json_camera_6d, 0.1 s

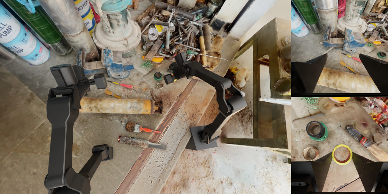R 202 -138 825, -16 5 99, 91 -38 16, 48. L -274 -89 549, -13 -48 87, 99 -14 7, 86. Camera 766, 3 -36 -93
{"right": {"position": [0.202, -0.138, 0.825], "rotation": [-0.379, -0.925, -0.017, 0.912, -0.377, 0.164], "gripper": 0.048}, "left": {"position": [-0.274, -0.089, 0.549], "rotation": [-0.086, -0.864, -0.496, 0.988, -0.140, 0.072], "gripper": 0.086}}

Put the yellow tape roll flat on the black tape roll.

{"right": {"position": [0.198, -0.141, 0.825], "rotation": [-0.382, -0.924, -0.017, 0.911, -0.379, 0.164], "gripper": 0.005}, "left": {"position": [-0.274, -0.089, 0.549], "rotation": [-0.085, -0.864, -0.497, 0.988, -0.139, 0.073], "gripper": 0.086}}
